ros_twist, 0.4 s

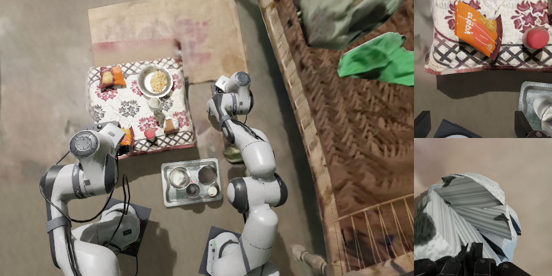R 731 -47 134, 1 1 -100, 90 43 2, 12. L 287 345 401, -1 0 -100, 48 -88 0, 88. Camera 289 115 1386, 17 -10 -98, 28 -95 15

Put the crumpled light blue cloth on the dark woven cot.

right_twist: {linear: {x: -0.005, y: 0.001, z: 0.102}, angular: {x: 0.00, y: 0.01, z: 0.00}}
right_gripper: {position: 0.000}
left_twist: {linear: {x: 0.000, y: 0.000, z: 0.000}, angular: {x: 0.00, y: 0.00, z: 0.00}}
left_gripper: {position: 0.088}
